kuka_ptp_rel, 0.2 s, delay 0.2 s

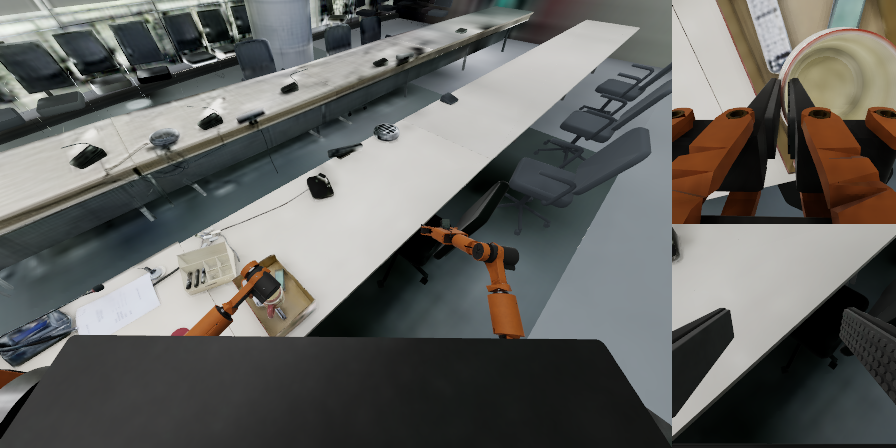R joints 112 -78 -85 -77 17 52 -8, 625 -395 297, 76 1 -65, -2 -100 -3, 73. L joints -86 -92 131 -100 18 100 -60, 374 294 183, 15 20 -97, 37 -92 -13, 5. Torso joints 240. Base. Camera 58 0 1043, 61 0 -79, 1 -100 0

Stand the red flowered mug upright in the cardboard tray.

L: PTP_REL {A1 -1.12, A2 -1.73, A3 1.00, A4 2.19, A5 0.15, A6 -0.06, A7 -0.45}
L: GRIP(0.0)
